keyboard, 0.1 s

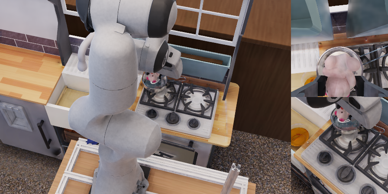R 34 1108 903, 1 100 5, 93 1 -38, 39. Camera 1194, 0 81 58, 100 0 0

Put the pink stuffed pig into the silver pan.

> x4
